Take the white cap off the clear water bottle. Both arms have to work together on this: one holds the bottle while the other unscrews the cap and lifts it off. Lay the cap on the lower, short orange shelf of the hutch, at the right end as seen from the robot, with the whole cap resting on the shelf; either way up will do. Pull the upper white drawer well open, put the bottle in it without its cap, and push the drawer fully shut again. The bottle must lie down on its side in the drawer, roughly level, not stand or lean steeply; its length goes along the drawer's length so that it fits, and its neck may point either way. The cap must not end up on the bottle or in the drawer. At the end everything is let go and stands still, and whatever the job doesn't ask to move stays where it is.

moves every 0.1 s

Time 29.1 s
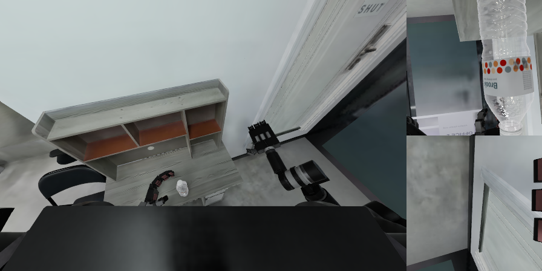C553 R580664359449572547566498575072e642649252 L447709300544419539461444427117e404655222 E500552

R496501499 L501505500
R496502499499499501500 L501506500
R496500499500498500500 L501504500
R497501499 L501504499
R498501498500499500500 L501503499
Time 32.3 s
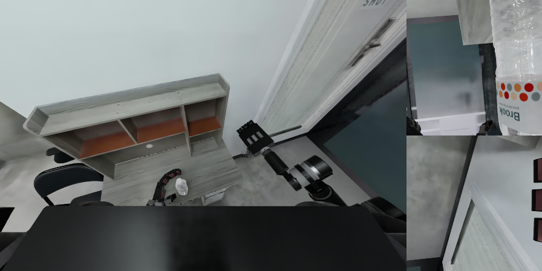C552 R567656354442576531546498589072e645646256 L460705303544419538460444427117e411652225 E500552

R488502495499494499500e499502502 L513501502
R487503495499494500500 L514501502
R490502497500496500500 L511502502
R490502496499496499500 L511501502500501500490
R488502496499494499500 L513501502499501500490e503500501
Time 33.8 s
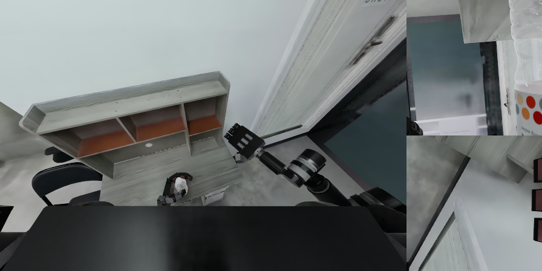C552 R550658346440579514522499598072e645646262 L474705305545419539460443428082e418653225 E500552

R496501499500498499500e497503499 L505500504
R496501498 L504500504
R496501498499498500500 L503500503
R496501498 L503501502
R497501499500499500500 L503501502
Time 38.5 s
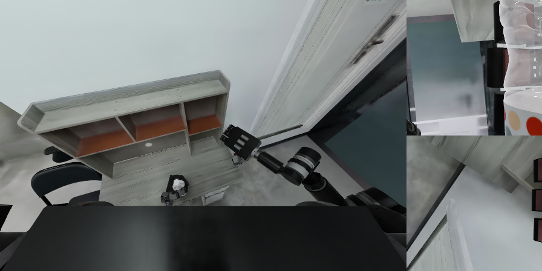C552 R545657344440580508513500599072e643646263 L478703309545419538460444428000e419652227 E500552

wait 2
L500499500
L500495501
L500492502
L498493507
L502495511
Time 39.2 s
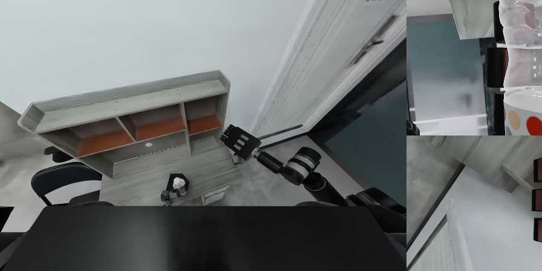C552 R545657344440580508513500599072e643646263 L479700311545419538460443428000e414654224 E500552

L504496513e508498504
L502497509e510497502
L503500509
L504500511
L506499513
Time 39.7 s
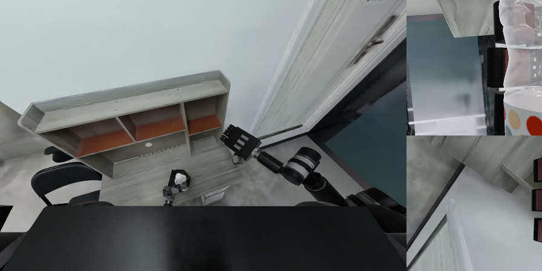C552 R545657344440580508513500599072e643646263 L481699317545419538460443428000e418652228 E500552

L505500513
L505499512
L504499510
L504500509e516494513
L504500509e513495512
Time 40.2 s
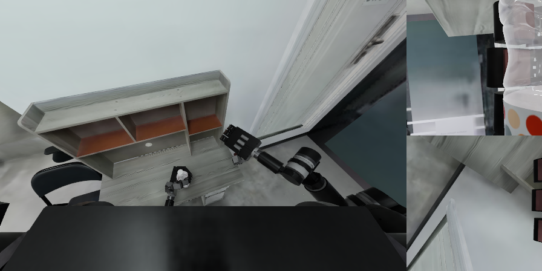C552 R545657344440580508513500599072e643646263 L483699323545419539460443428000e424651234 E500552

L504500508
L503500507
L503500506e491505505
L503500506501499500500e489508503
L502500505
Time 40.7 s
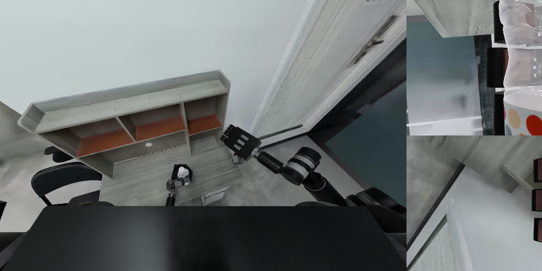C552 R545657344440580508513500599072e643646263 L484699326545420539461443427000e423651237 E500552

L504499504
L502500504
L501501504
L502501503
L502501503
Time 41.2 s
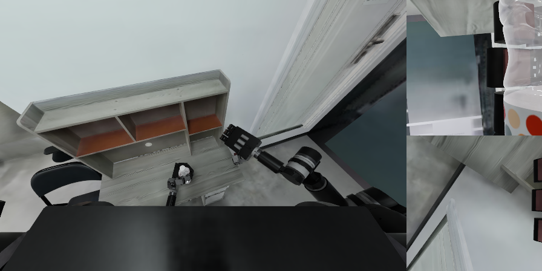C552 R545657344440580508513500599072e642646263 L485698328545419539461443427000e424651238 E500552

L501500503
L501500502
L501501502e497504501
L501501503
L500501503
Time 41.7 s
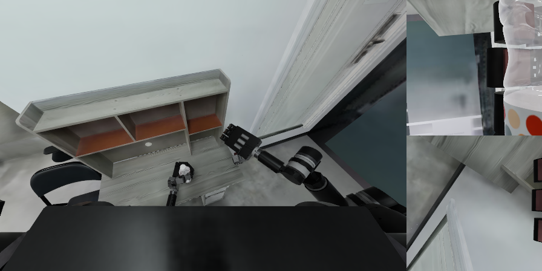C552 R543656349440580508513500599072e641646269 L484697334544419539461444427000e423651243 E500552

L501500502
L501500502
L501500502
L501501502
L501501502
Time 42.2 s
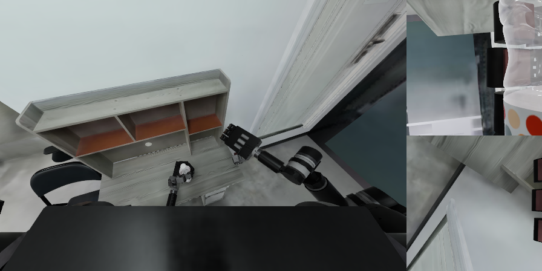C552 R543656349440580508513500599072e641646269 L485697335545419539462443427000e423651244 E500552

L501501502
L501501502
hold
hold
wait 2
R495503500e495501502
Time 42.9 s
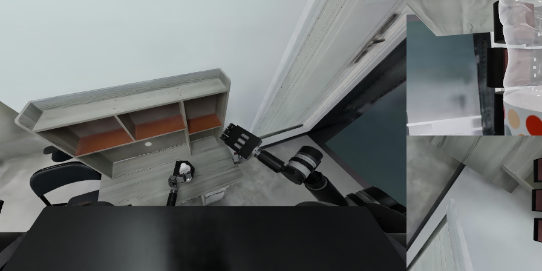C552 R543655349440580508513500599072e639646269 L485697336545419539461444427000e423650244 E500552

R479508500499500501500e482505504
R459513498497499501500e464509506
R439517494497498501500e448511506
R424517488497497502500e437509504
R413515480498496501500e430506501
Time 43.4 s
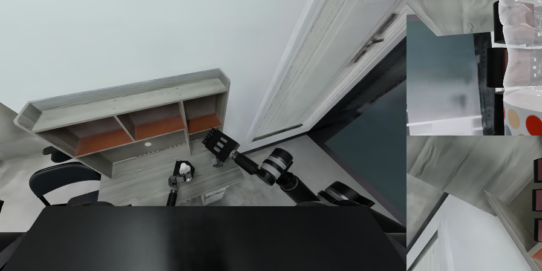C552 R514663346439579503510504599072e617650271 L485697336544419539461444427000e423650244 E500552

R408510473499495500500e426501497
R409503467501494499500e428496493
R417496464502494499500e434493491
R429492466503494499500e445491489
R446491472503496500500e459491490
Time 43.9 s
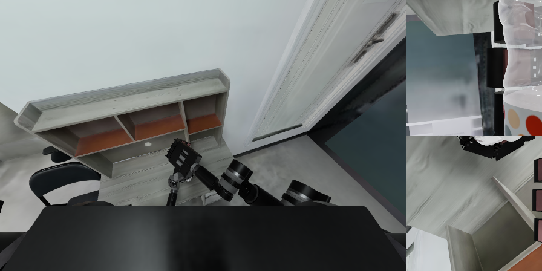C552 R473663330440580500501501600072e584648268 L485697336544419539461444427000e423650244 E500552

R468493482502497500500e476494494
R488497493e491498498
R498500498
hold
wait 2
R502505502
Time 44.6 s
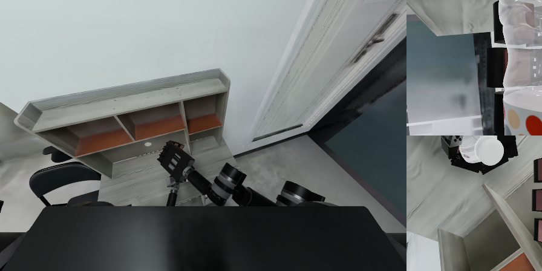C552 R467662327440580499499500600072e579646266 L485697336544419539461444427000e423650244 E500552

R503510503
R504513503500501500495
R504513504500501500495
R504514504
R504511503
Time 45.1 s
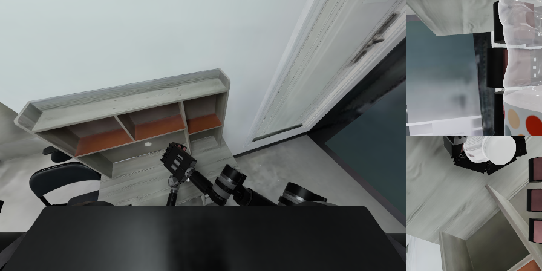C552 R469668328440580500500500600066e581648265 L485697336544419539461444427000e423650244 E500552

R503512503500500500495
R502514503500500500495e502504492
R502514503e501504491
R501509501
R501508502500500500486
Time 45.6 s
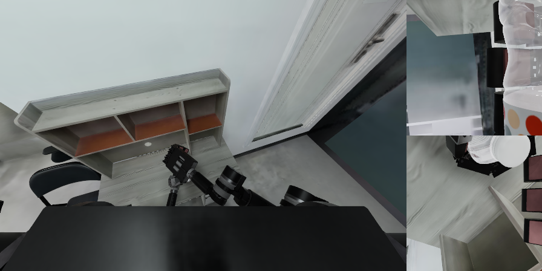C552 R470673330440580500500500600054e583649263 L485697336545419539461444427000e423650244 E500552

R501509504500500500486
R501507504499500500488
R500504503500500500486
R500502503500500500493e498501496
R500502502500500500491
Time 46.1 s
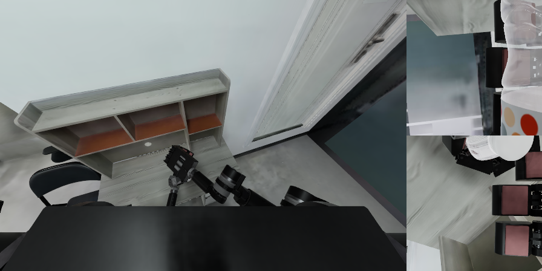C552 R470676331440580500499500600025e583649263 L485697335544419539461444427000e424650244 E500552

R500501500500500500492
R500500500500500500492
hold
hold
hold
R500501500500500500494
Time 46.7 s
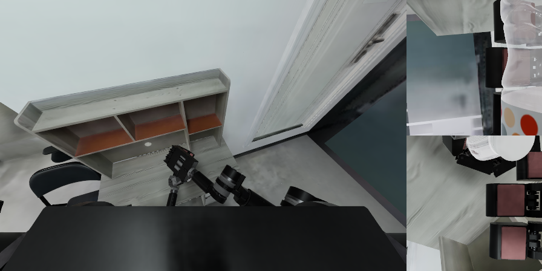C552 R470676332440580500500500600015e583649263 L485697335544419539461444427000e423650244 E500552

R500501500500499500494
R500500500500495500500 L500500499500501499500
R500500500500492500500 L500500498500503499500
R501500502500488500500 L501501497500506500500
R500500502500484500500 L500501496500509501500
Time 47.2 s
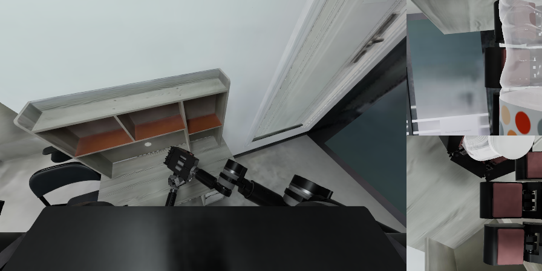C552 R470676331440579490484501599012e591646276 L486697334547419535456444430000e419652244 E500552

R501500502501482499500e530478555 L499500495500511501500e471510494
R501500502501482499500e527471554 L498500494500511500500e481506497
R501501502500483500500 L498502494500511500500
R502500503501485499500 L499501494500511500500
R501500502498490501500 L499501497500506500500
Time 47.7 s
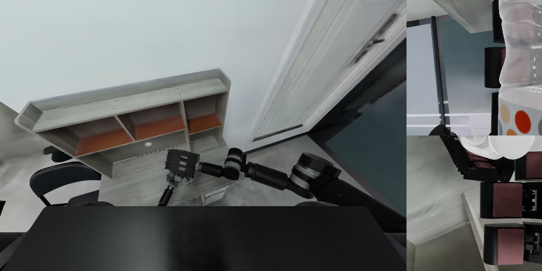C552 R470676331447581475456499590012e601638294 L486696331553419525443444440000e407655244 E500552

R500500502497486502500e496517476 L499501497500507500500
R499500503497481502500e492515478 L500501495500510500500e495501505
R498499503498477503500e487510482 L498501495500511501500e497500506
R496496502498474505500e483503490 L499501495500512501500
R496494501498476505500e480496500 L498500495500512500500
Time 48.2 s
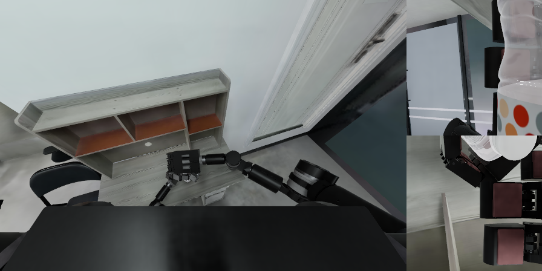C552 R470676331459581459430500571012e596640289 L486696328556419515432444453000e404655248 E500552

R498496500497482503500 L499501494501512500500
R499495500499486501500 L498501494501511500500
R499492501500490500500 L499501495500510501500
R499489501500495500500e487496500 L499502498500507501500
R499488501e490501494 L500501499501504501500e509497505
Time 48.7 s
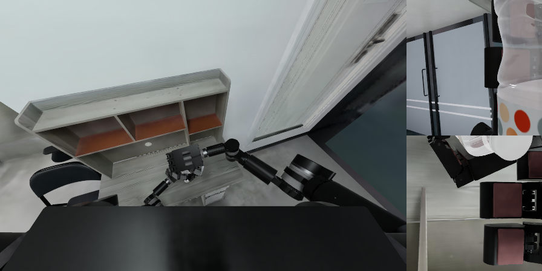C552 R470672331466580450417500556012e589636292 L485697326559419505425444465000e406654254 E500552

R499488500
R500492500500499500500 L500501499500502499500
R501493500
R500493500
R500492501e496500496
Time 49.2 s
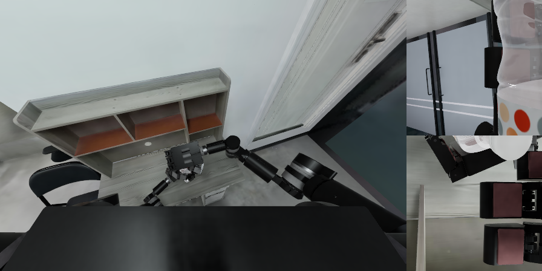C552 R469666331467580450417500555012e589635293 L485696325558419503424444466000e407654255 E500552

R500493501e495500495
R499493500
R500494500
R500495500
R500496500
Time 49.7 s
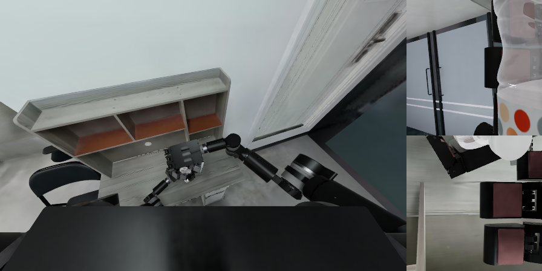C552 R469663331467580450417500555012e588635293 L485696325558419503424444467000e407654255 E500552

R500496500
R500496500
R501497500
R501498501
R500498501
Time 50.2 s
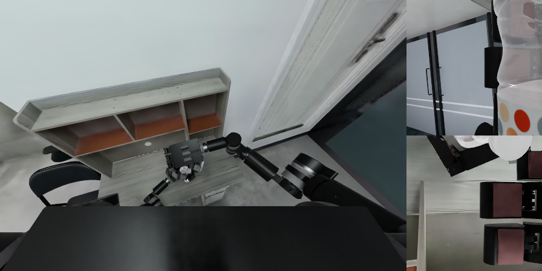C552 R469661331466580450417500555012e589634294 L485696325558419503424444467000e407654255 E500552

R500498500
R500498500
R500498500
R500498500
R500498500
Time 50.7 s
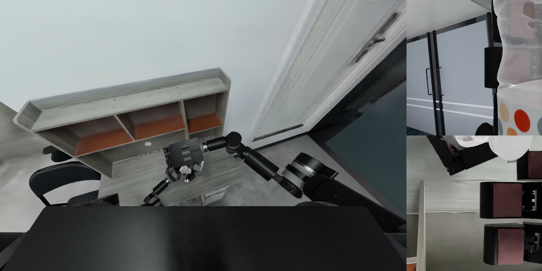C552 R469660331467580450417500555012e589634294 L485696325558419503424444467000e407654255 E500552

R500498500
R500498500e497500497
R500498501e497500497
R500498500
R500498500
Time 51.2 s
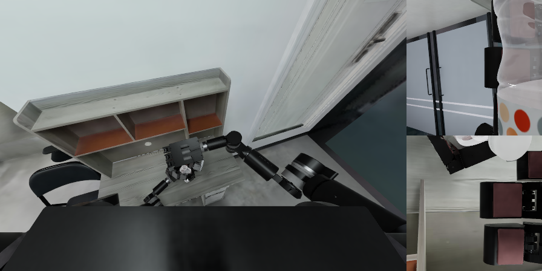C552 R469658331466580450417500555012e588634294 L485696325558419503424444467000e407654255 E500552

hold
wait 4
R501501500e501501500
R502503501500501498500e501501499
R503506502500503496500e501502498
R505508503500505496500e501503497
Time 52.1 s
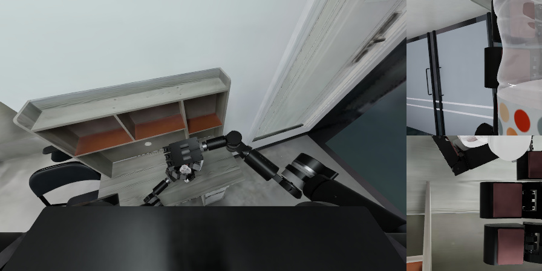C552 R470660332468581451419503558012e588634293 L485696325558419503424444467000e407654255 E500552

R507509504499506495500e502504496
R509511507499507494500e501504496
R510511510500509493500e501505495
R512510512500511493500e502505494
R514509515500513494500e503506494
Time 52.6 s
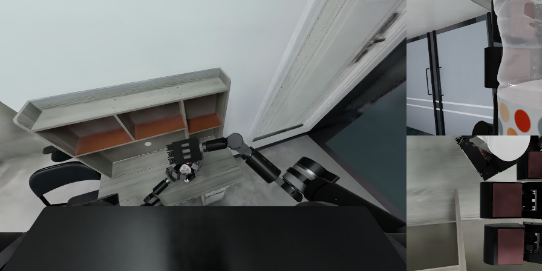C552 R476665337470584455431514571012e589636291 L485696325558419503424444467000e407654255 E500552

R515508518500515494500e503506493
R516506521501516495500e502506493
R518504524501517496500e503506492
R520502526501518497500e503506492
R521499528502518499500e503506492
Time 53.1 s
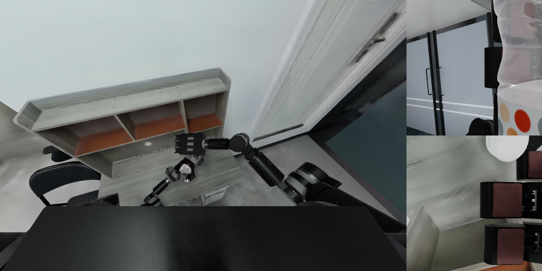C552 R486667349463587466459518589012e590639287 L485696325558419503424444467000e407654255 E500552

R523496530503519500500e504507491
R524494531503520501500e503506492
R524491530504519502500e503506492
R525489530505518503500e503506492
R526488529505518504500e504505492
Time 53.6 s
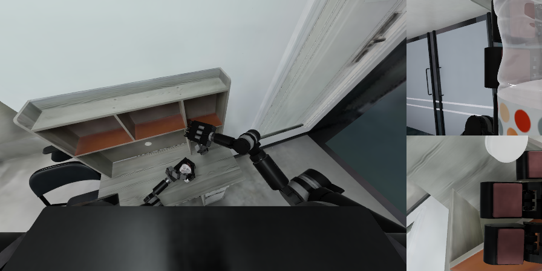C552 R499663366451586488493511599012e592642283 L485696325558419503424444467000e407654255 E500552

R526487527505517504500e503505493
R525486525505515504500e502504494
R523486522505513505500e502504494
R521487519505511504500e502504495
R519489516504509503500e502503496
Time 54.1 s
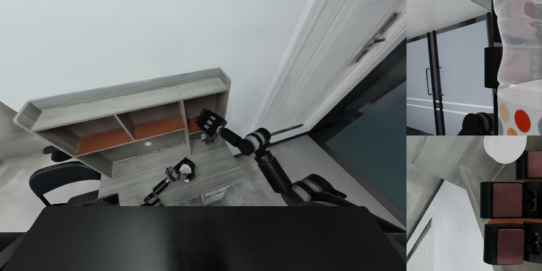C552 R511655378443582509518502598012e593644280 L485696325558419503424444467000e407654255 E500552

R515491513503507503500e501502497
R511493509502506503500e501502497
R507496505502503501500e501502498
R503499502e501501499
hold
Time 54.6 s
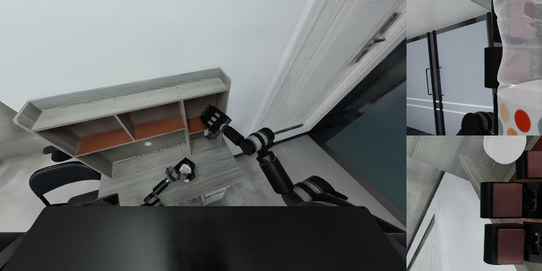C552 R515652381442580515525500597012e593644279 L485696325558419503424444467000e407654255 E500552

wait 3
R497502505500501500500
R495503510499502500500
R494502512
R496500508500501501500 Le493502498
R496501508 Le493502498
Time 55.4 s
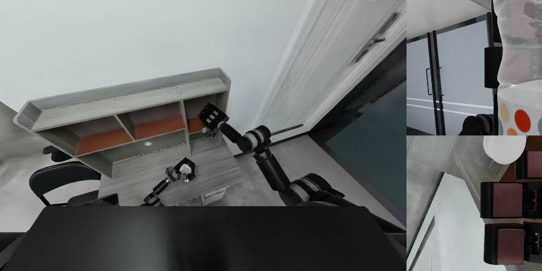C552 R513653385442580516527500596012e591642281 L485695325558419503424444467000e406654255 E500552

R494502511500502500500
R493502513
R493502512500502500500
R494502512
R493501512500501500500e494492510
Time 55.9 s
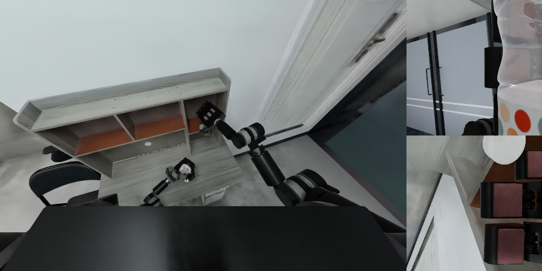C552 R510654392443580518530500595012e586639284 L485696325558419503424444466000e406654255 E500552

R495501509
R496501509500501500500
R495502511500502500500
R493502512
R493502512500502500500
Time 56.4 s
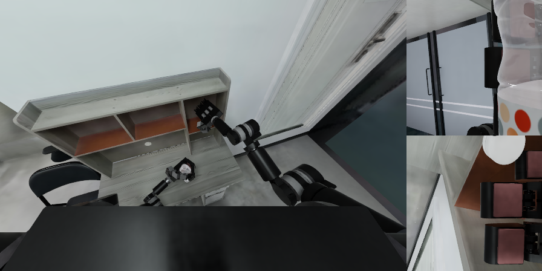C552 R507655398443580519533501594012e582635288 L485696325558419503424444466000e406654255 E500552

R494502513
R493502512500501500500e496490512
R494503512e497490512
R496503512500501499500
R495505512
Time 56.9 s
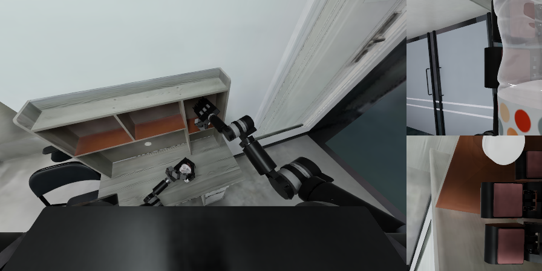C552 R505657404444580520535501594012e578630292 L485696325558419503424444466000e406654255 E500552

R496503507
R498504504
R499507504
R499506502
R500504500
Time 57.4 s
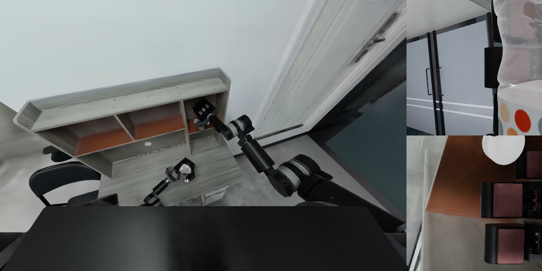C552 R503660406444580520535501594012e577628294 L485696325558419503424444466000e406654255 E500552

R500502500500500500511
R500501500500500500511
hold
hold
hold
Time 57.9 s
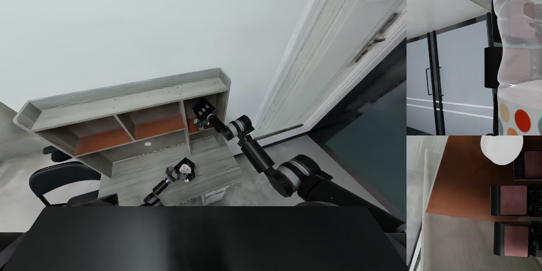C552 R503660406444580520535501594022e577628294 L485696325558419503424444466000e406654255 E500552

hold
hold
R500500500500500500515
R500501500500500500515
hold
hold
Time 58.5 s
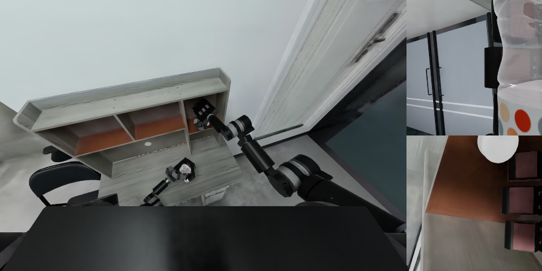C552 R503660406444580520535501594036e577628294 L485696325558419503424444466000e406654255 E500552

hold
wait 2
R500500500500500500505
R500500500500500500505
hold
hold
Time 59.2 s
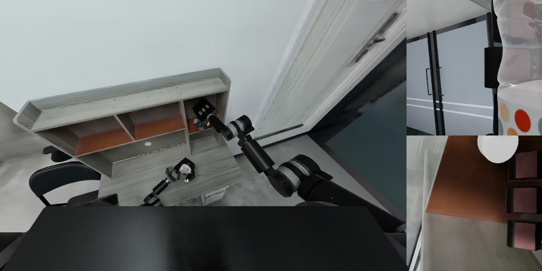C552 R503660406444580520535501594041e577628294 L485696325558419503424444466000e406654255 E500552

hold
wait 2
R500499500
R500497500
R500489498
R501483497
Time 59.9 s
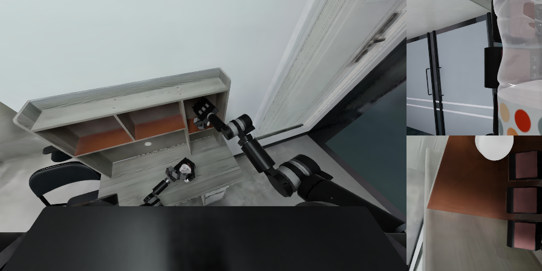C552 R503657406444580520535501594041e577628293 L485696325558419503424444466000e406654255 E500552

R501488492501500500506
R501495488501500500506
R502499486e507509495
R502498486e507508496
R502498489
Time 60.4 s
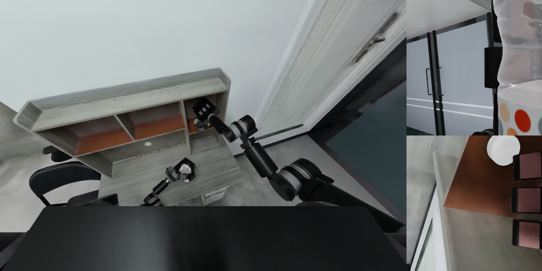C552 R504654399444580521535500594047e579632290 L485696325558419503424444466000e406654255 E500552

R501500488500500500506
R502500487500500500506
R502500486
R502501486
R502501486e507507496
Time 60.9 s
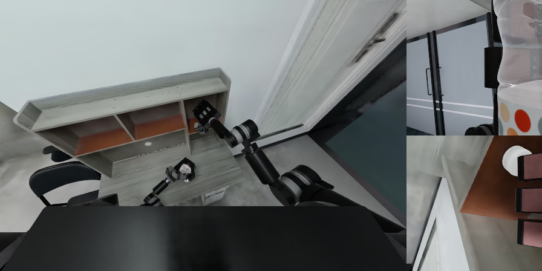C552 R505653392443580521535500594052e580636286 L485696325558419503424444467000e406654255 E500552

R502501486e508506497
R502500491
R501499490500500500514
R501498488500500500514
R501498487
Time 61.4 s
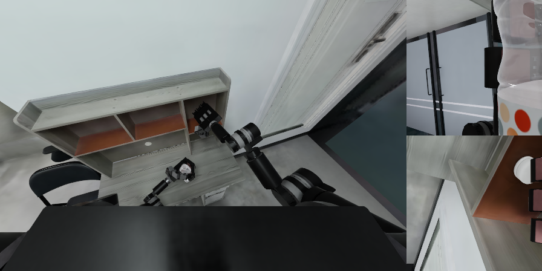C552 R506653386444580521535500594066e582639283 L485696325558419503424444467000e406654255 E500552

R502498486
R502498487e507504498
R501499489e507503501
R502488485500500500517
R502479478500500500517
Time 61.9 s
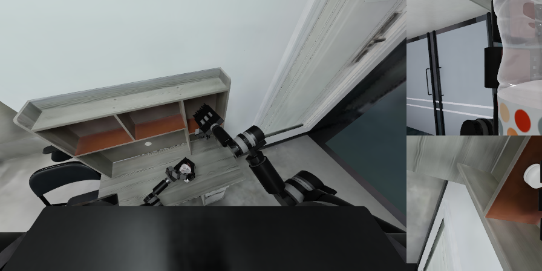C552 R507650379444580521535501594078e584641281 L485696325558419503424444467000e406654255 E500552

R501480481500500500505
R500485486
R500492494e503499504
Re504499505
hold
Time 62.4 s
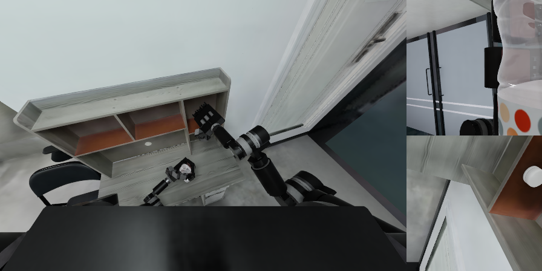C552 R507643373444580521535501594082e584641280 L485696325558419503424444467000e406654255 E500552

hold
hold
R501502499e501502498
R505506499500500497500e502503497
R511512498501500494500e504504495
R515517497501499491500e506507493
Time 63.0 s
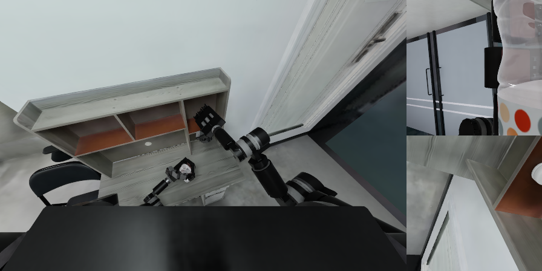C552 R509646373447582521535498594082e584642279 L485696325558419503424444467000e406654255 E500552

R520522495500499488500e508508491
R524525493500498487500e510509489
R528528491501497484500e512511486
R531531489501497482500e513512483
R533533487500496480500e513512482
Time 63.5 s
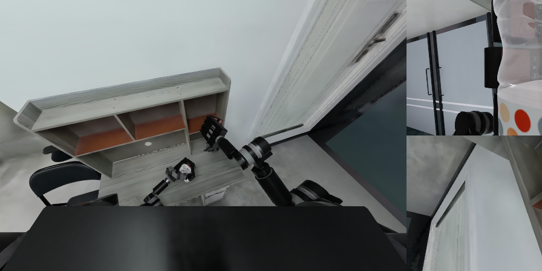C552 R525661369476595521527486595082e591647271 L485696325558419503424444467000e406654255 E500552

R535534485500495478500e515512480
R535533482500494477500e516512478
R535533480500493476500e517512476
R535532478500491475500e519512474
R534531475499490474500e520511472
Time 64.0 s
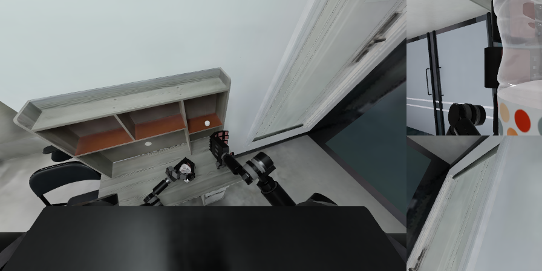C552 R542675360514597522507477597082e599653260 L485696325558419503424444467000e406654255 E500552

R532530473498489474500e519509471
R529529472498487474500e520508469
R527528470498486474500e521507468
R524527468497485475500e521505468
R519525467497483475500e521504468
